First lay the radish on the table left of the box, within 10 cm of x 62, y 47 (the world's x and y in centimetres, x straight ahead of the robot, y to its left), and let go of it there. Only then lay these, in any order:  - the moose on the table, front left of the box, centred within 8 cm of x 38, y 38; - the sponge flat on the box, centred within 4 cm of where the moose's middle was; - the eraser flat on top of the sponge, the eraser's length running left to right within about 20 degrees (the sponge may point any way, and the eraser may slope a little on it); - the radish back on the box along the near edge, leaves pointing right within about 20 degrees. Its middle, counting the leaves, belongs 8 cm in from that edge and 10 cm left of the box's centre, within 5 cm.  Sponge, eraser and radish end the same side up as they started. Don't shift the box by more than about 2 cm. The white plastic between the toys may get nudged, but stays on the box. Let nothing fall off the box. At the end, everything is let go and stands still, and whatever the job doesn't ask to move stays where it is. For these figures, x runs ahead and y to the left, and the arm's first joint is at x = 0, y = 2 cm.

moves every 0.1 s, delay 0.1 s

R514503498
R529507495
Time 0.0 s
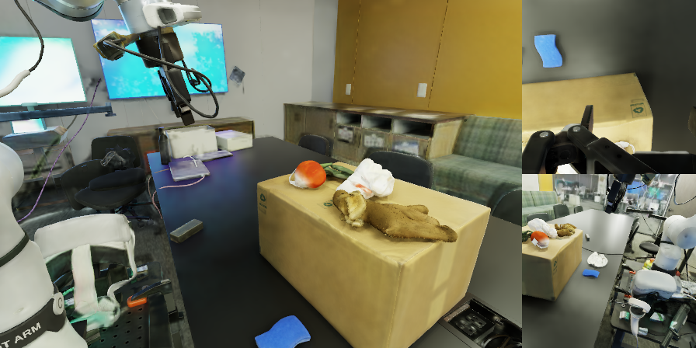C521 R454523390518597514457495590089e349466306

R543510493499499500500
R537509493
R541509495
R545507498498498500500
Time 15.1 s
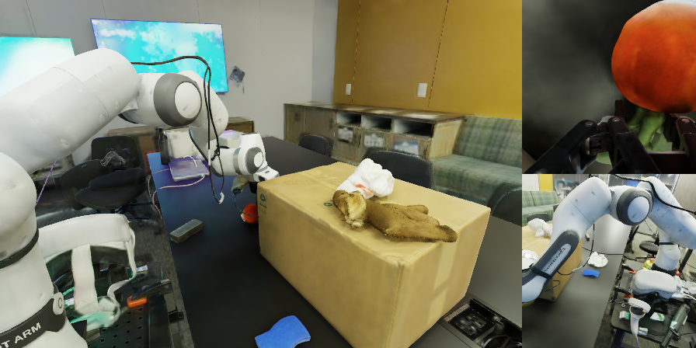C521 R495635484514599499501501600042e437510395

R499499501501500500518
R500499501501500500509
hold
hold
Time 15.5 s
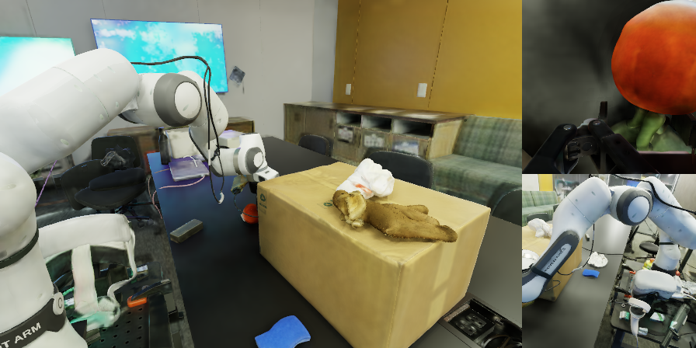C521 R495635484514599499501501600064e437510395

hold
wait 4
R496475499
R492450499
R492429497500501501525
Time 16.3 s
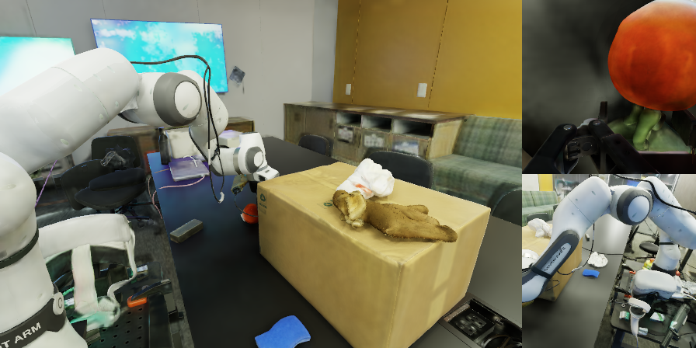C521 R495633485515599501501499600064e436508394

R492417492498501502525
R494415483497503503522
R497418478497504504513
R503423472497505504500
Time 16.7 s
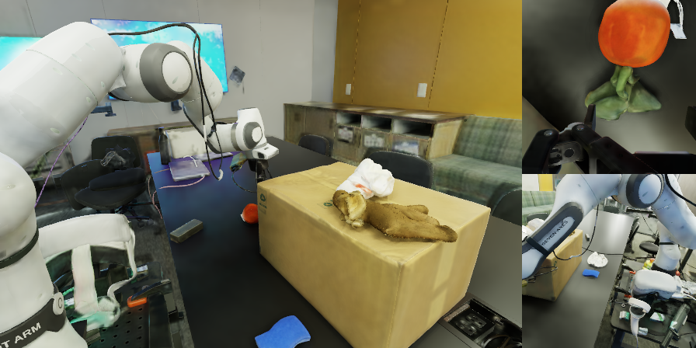C521 R496610487516599502503498600087e434495390

R507428468497505505500
R512433463498505505500
R516436460498505505500
R521443454498504505500
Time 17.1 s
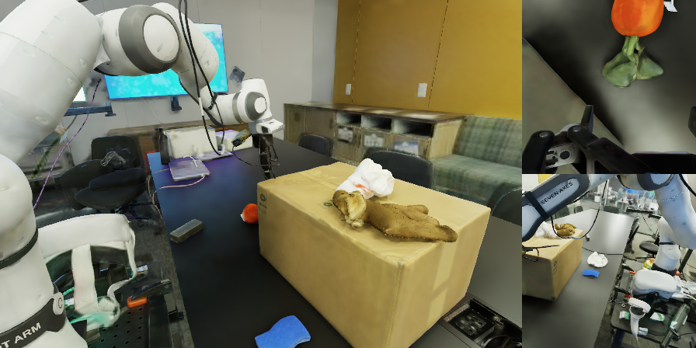C521 R501587480514599500510498599089e433483383

R525447450499504505500
R523459450499503505500
R521469453499503505500
R518476456499502504500
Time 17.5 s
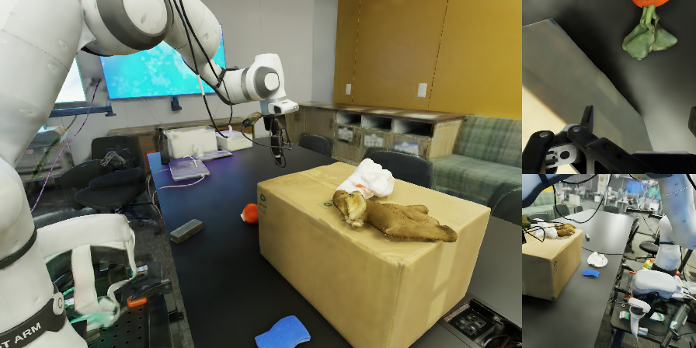C521 R511571467512599500517498598089e433475375

R509485468499500504500
R508488468499500504500
R510488466499501504500
R514486460499501504500
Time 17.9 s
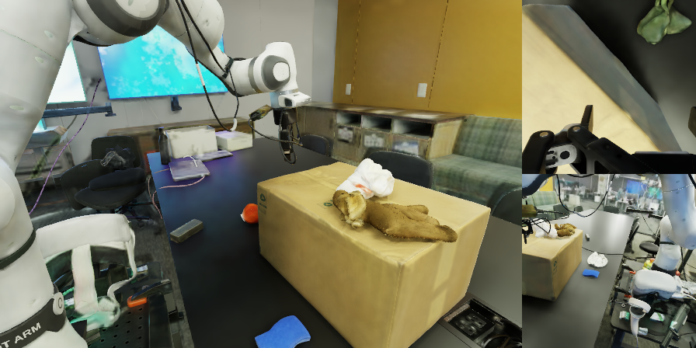C521 R518566457510599499521499598089e434471370

R510487467499500504500
R510487464499500504500
R509488462500501504500
R510488458500501504500
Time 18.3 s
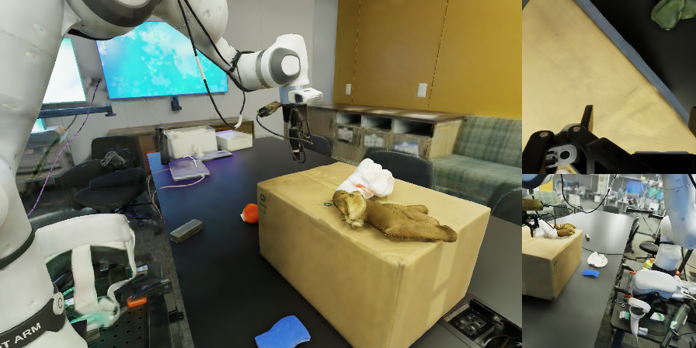C521 R524563448509600499524499597089e434469367

R506490465500500503500
R505490463500500503500
R504490461500501504500
R506489456500501504500
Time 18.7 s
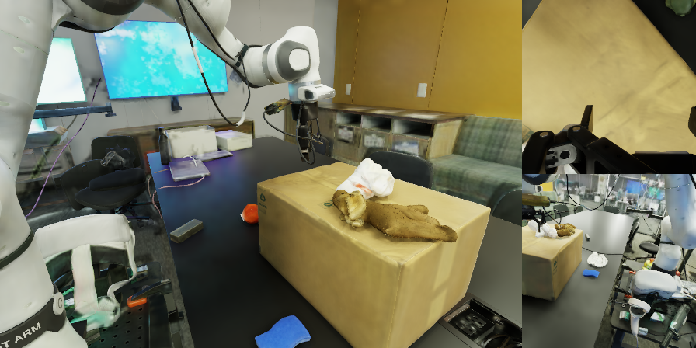C521 R529560437508600498527499596089e434466362

R504491464500501504500
R503491462501501504500
R503491461501501504500
R504490456501501504500
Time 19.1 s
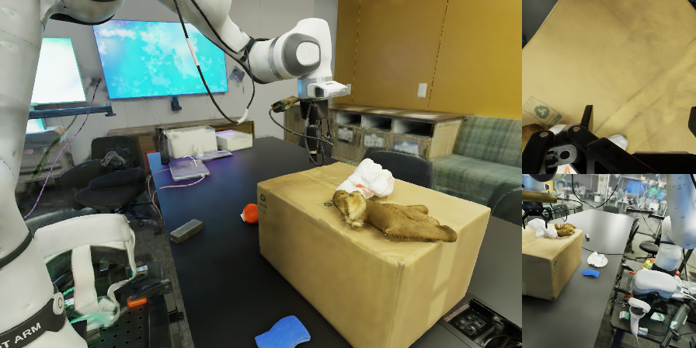C521 R533558426507600498531500595089e434464358

R502491464501500503500
R502491463501500503500
R502492462501500503500
R505492457501501503500
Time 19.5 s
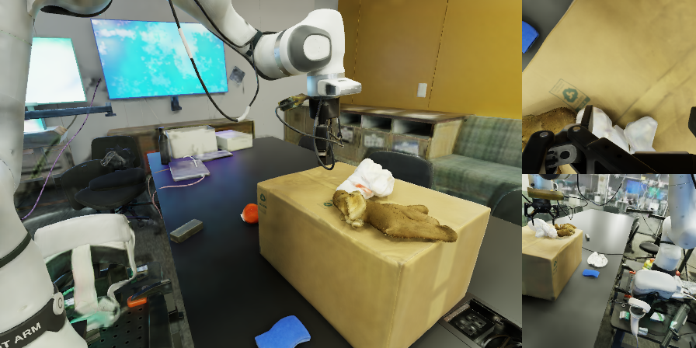C521 R536557416506600498534500594089e433462355

R503493466501500503500
R504493464501500503500
R505493463501501504500
R507493459502501504500
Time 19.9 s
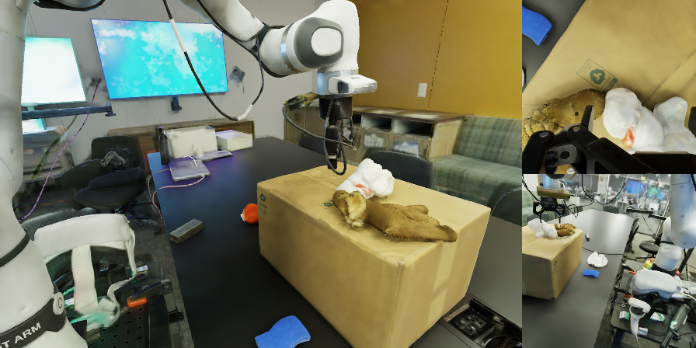C521 R540555403505600498537500593089e433460351

R505494467502500503500
R506495466502500503500
R506495464502501503500
R508495462502501503500
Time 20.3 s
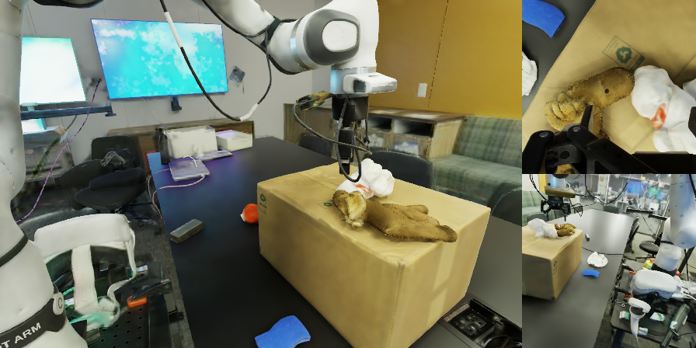C521 R543554393504600498540500592089e433460348

R506496468501500503500
R505496472501500503500
R504497478502499503500
R504498481502499503500
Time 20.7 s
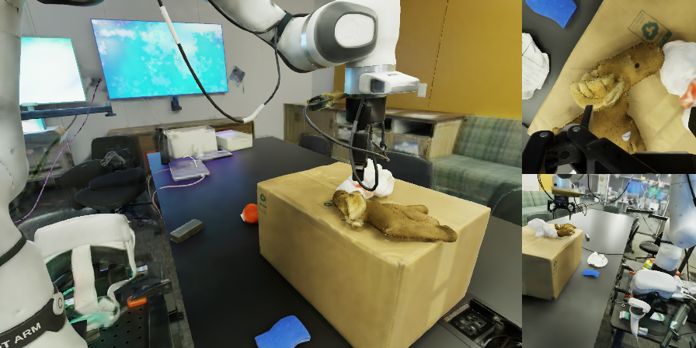C521 R547554381503600498543500590089e434459346

R504498483502498503500
R504499485501498503500
R504499489501498502500
R504499491501498502500
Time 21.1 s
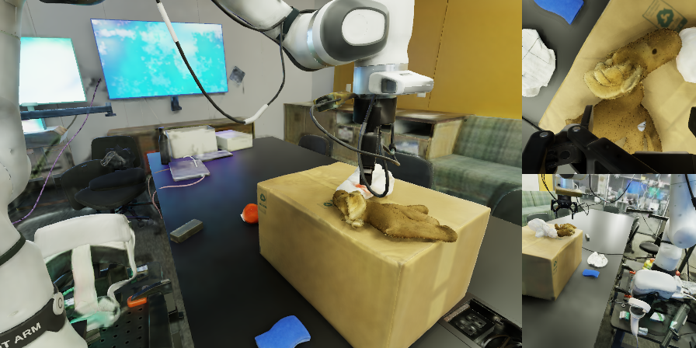C521 R548554376502600499544500590089e435459345

R504500493501498502500
R505500492501498502500
R505500492501498502500
R504500494502498502500
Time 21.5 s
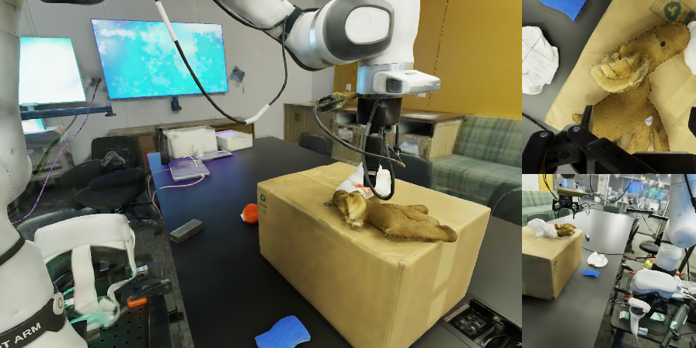C521 R549554373502600499545500589089e435459344

R504500497502497502500
R503500499501497502500
R503500501501497502500
R502500501501498502500
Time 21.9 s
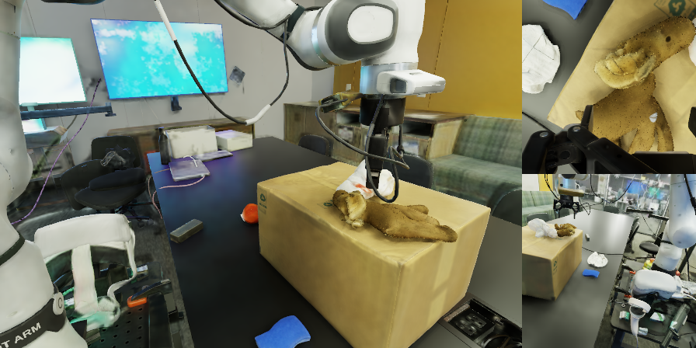C521 R550554371502600499545500589089e435459344

R502500501501498502500
R503500501
R504499501
R504499501
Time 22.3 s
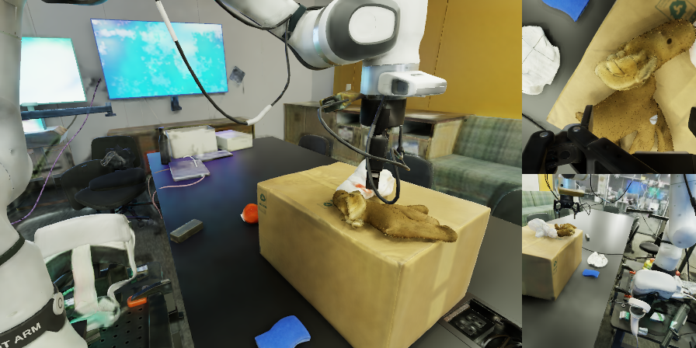C521 R550554371500600500544500590089e436460344

R503499502
R501500501
hold
hold
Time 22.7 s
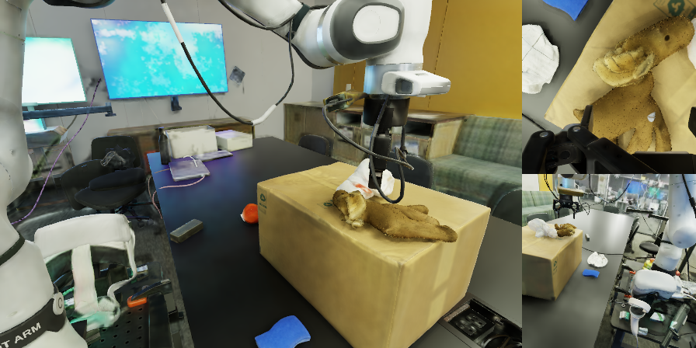C521 R551554371500600500543500590089e437460344

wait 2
R499515499
R499530498
R499537497
R500543497
R500544498
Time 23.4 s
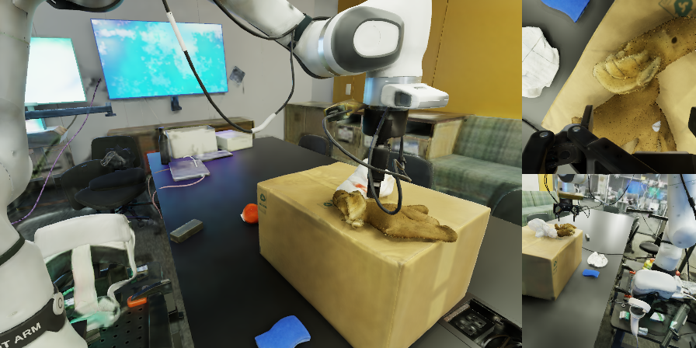C521 R550560371498600500543501590089e439462345

R500537499
R500529500
R499517500
R499508501
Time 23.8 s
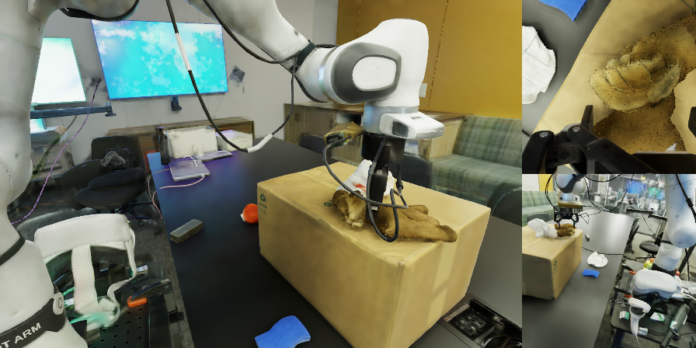C521 R551571370498600499544502590089e442464346

R499503501
R499501501
R498501501501500498460
R498501501501500498460
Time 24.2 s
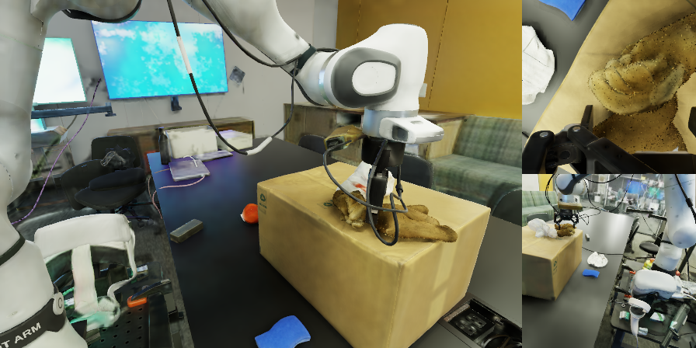C521 R551572371498600499544502590087e443465347

R497501500501500498460
R497500500501500499460
R496499500501500499460
R496498500500500500460
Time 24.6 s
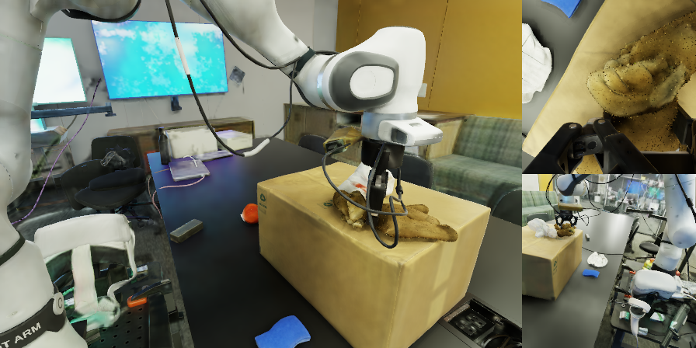C521 R551573371500600500544500590053e442464346

R496499499500500500460
R498500499500500500460
R500500499500500500460
R501500499500500500460
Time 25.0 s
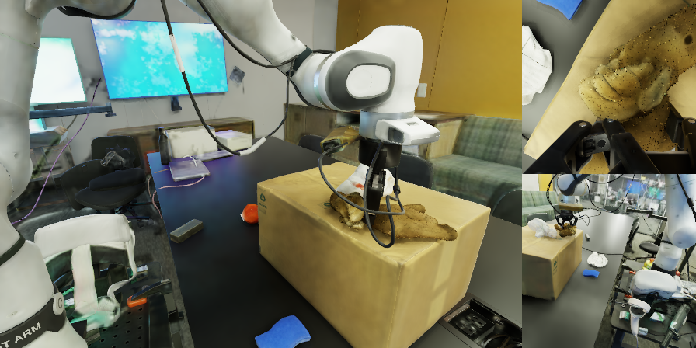C521 R550573371500600500544500590045e441464346

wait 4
R502490500
R501481500
R485466501500501500490
R467454503
R452458503499503501490
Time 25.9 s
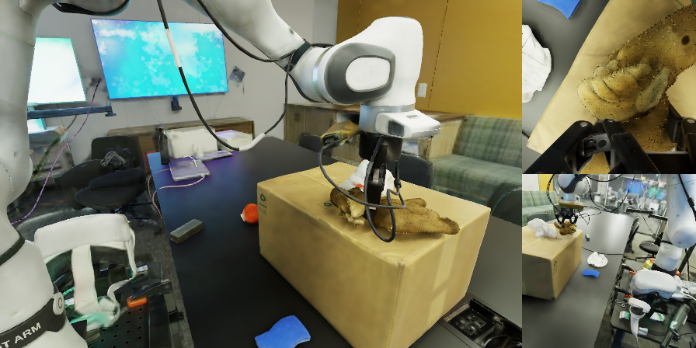C521 R550568371501600501544498590044e439462345

R443468502498505502490
R439479502498506502490
R451489500498505502490
R452494500498506501490
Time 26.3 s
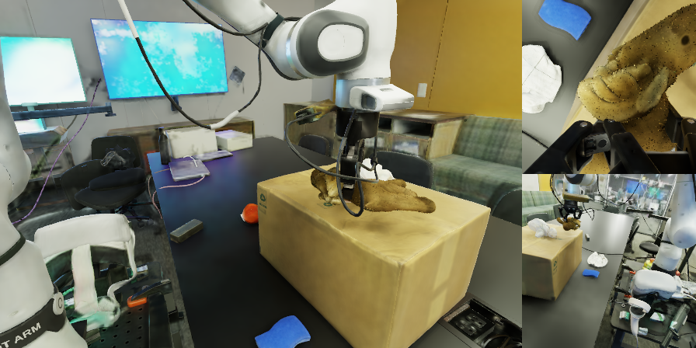C521 R537558373501600502545498589044e427455341

R452497499498507500490
R449498501498507500490
R460498501498506499490
R459500502498506499490
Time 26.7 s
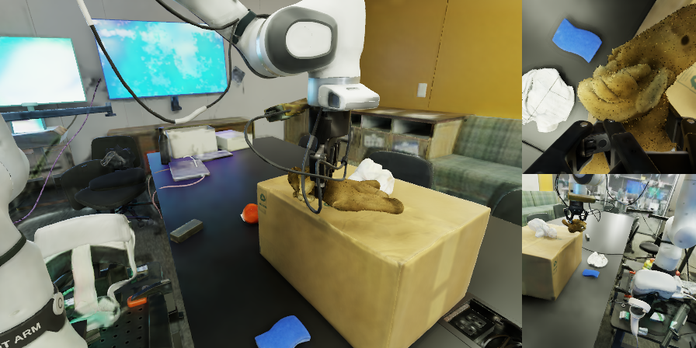C521 R523558373498600501548499588043e417451338

R458502502498507498490
R454505503499508498490
R463503503499506498490
R463505504499506498490
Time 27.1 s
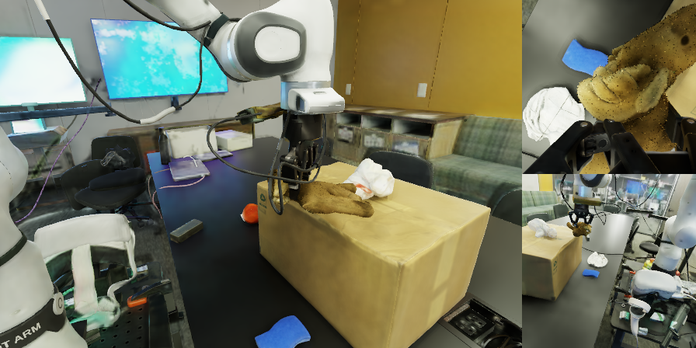C521 R511560375498600501552500586043e409449334

R462508505499507498490
R458511506499508498490
R467509505499506498490
R467511507499506498490
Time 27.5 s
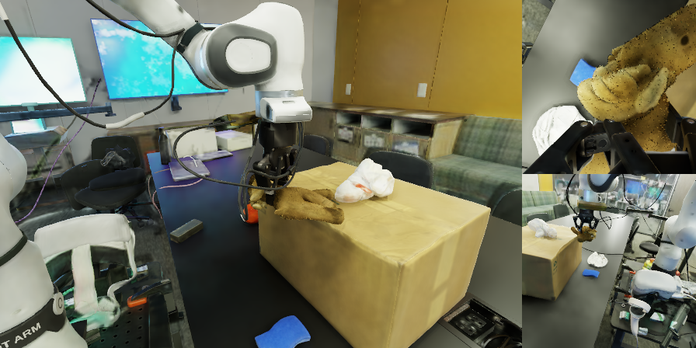C521 R499563376498600501555501584043e401448332

R467513509499507498490
R464517512500507498490
R472513511500506498490
R473515514500507498490
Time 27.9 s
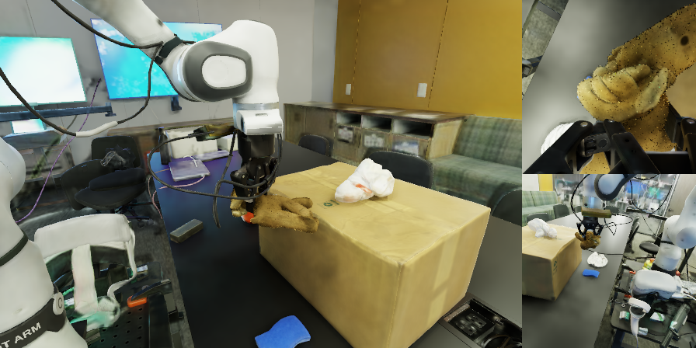C521 R489569379498600500558501582043e396448330

R473517517500507498490
R470521521501508499490
R476517519501507499490
R478518522501507499490
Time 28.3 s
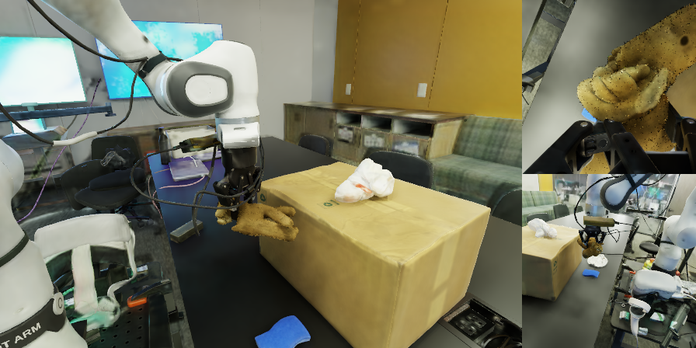C521 R481575382499600499560501580043e394448330

R480520526501508499490
R478524531502508500490
R482521527502507501490
R484523530501507501490
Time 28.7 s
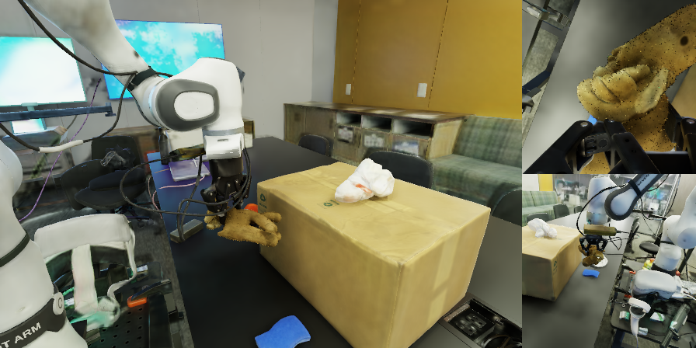C521 R474581387501600499564500577043e394448331

R486524533501508501490
R485528538501508501490
R488523533501507501490
R488524536501507501490
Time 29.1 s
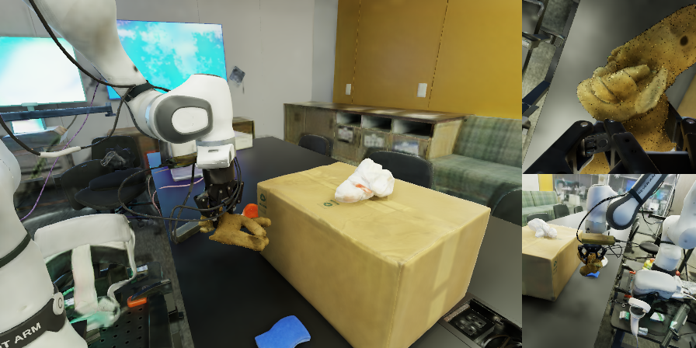C521 R467589395501600499567500575043e398448336

R489524539501508501490
R489526545501508501490
R492521539500507501490
R494522542500507501490
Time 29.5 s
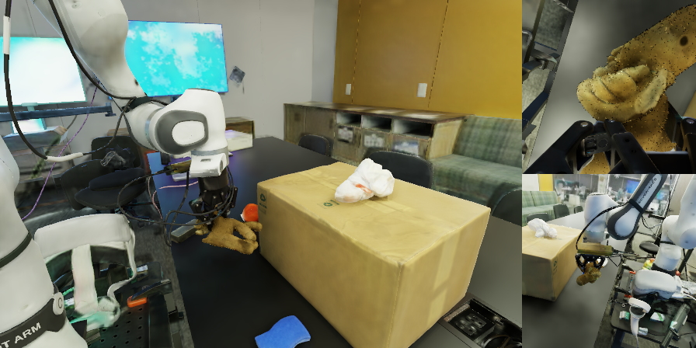C521 R463594402501600500570499572043e403449341

R495523544500507501490
R494526548500507501490
R495522542500506501490
R495524543499506501490
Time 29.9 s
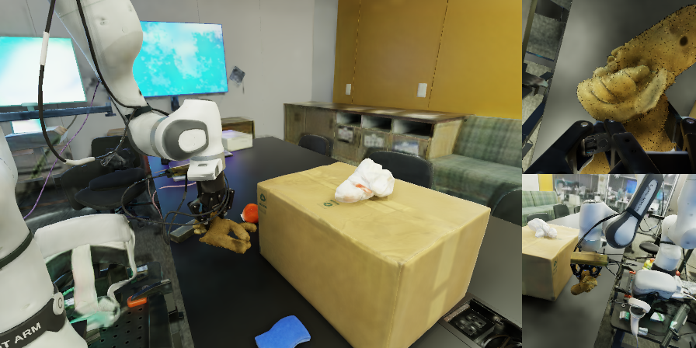C521 R458601413501600501573499569043e410452348

R495524545499507501490
R494526550500508501490
R496523543500507500490
R496525543499507500490
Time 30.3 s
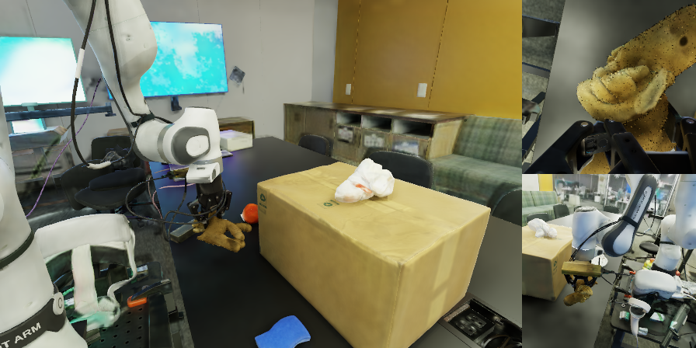C521 R455606423500600501575500566043e415455355

R497526544499507500490
R497528548499507500490
R499525540499506500490
R499528540499506500490
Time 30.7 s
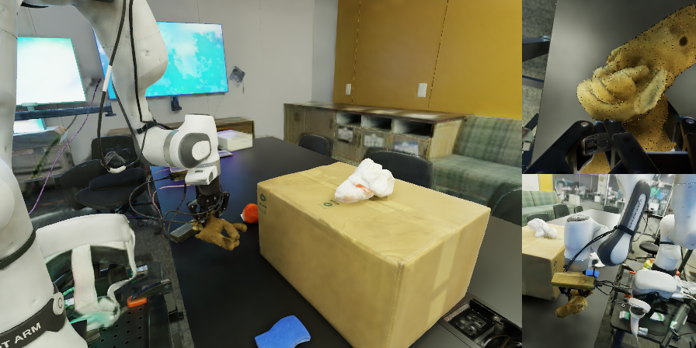C521 R451612433499600501578500563043e419460363

R499531541499507499490
R498534544499507499490
R499530537499506499490
R501535533499505499490
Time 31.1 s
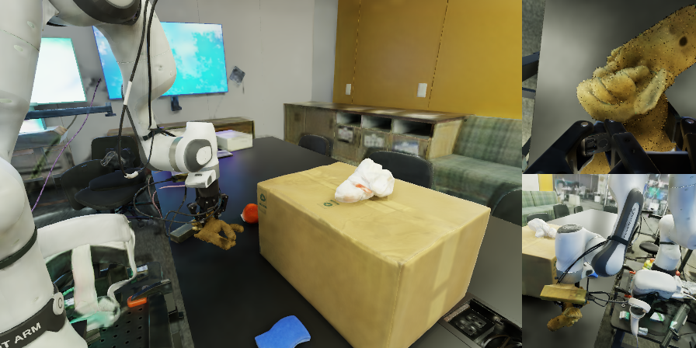C521 R448618443499600501580501560043e422466371

R504537528499505498490
R505538524499504498490
R504536522499504498490
R504532519499504498490
